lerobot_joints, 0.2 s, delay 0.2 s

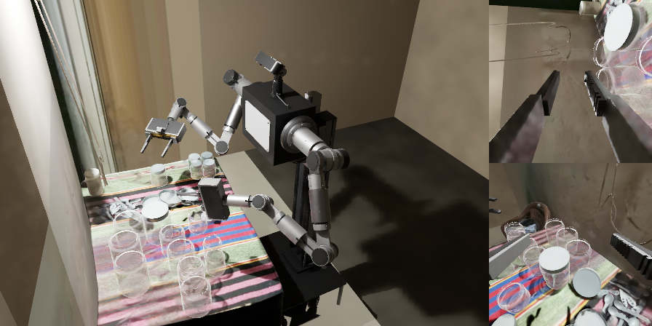R joints 131 -112 -52 -111 31 107 -59, 576 -176 342, 67 67 -31, 71 -70 0, 92. L joints -103 -54 147 -134 11 38 50, 557 132 313, 69 -69 -20, -13 15 -98, 29. Torso joints 652. Base. Head 0 52. Camera 901 1367 1335, -36 -74 -56, -90 44 0
{"right_j1.pos": 130.5, "right_j2.pos": -111.9, "right_j3.pos": -52.1, "right_j4.pos": -110.8, "right_j5.pos": 30.7, "right_j6.pos": 107.3, "right_j7.pos": -58.6, "right_grip.pos": 99, "left_j1.pos": -102.7, "left_j2.pos": -54.4, "left_j3.pos": 147.1, "left_j4.pos": -134.1, "left_j5.pos": 11.3, "left_j6.pos": 37.6, "left_j7.pos": 49.6, "left_grip.pos": 31, "t1.pos": 652.3, "forward.pos": 0.0, "left.pos": 0.0, "turn_left.pos": 0.0, "pan.pos": 0.0, "tilt.pos": 52.0}

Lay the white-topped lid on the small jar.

{"right_j1.pos": 130.5, "right_j2.pos": -111.9, "right_j3.pos": -52.1, "right_j4.pos": -110.8, "right_j5.pos": 30.7, "right_j6.pos": 107.3, "right_j7.pos": -58.6, "right_grip.pos": 100, "left_j1.pos": -102.1, "left_j2.pos": -55.2, "left_j3.pos": 146.7, "left_j4.pos": -134.3, "left_j5.pos": 10.1, "left_j6.pos": 38.2, "left_j7.pos": 50.7, "left_grip.pos": 29, "t1.pos": 652.3, "forward.pos": 0.0, "left.pos": -0.1, "turn_left.pos": 0.0, "pan.pos": 0.0, "tilt.pos": 51.9}
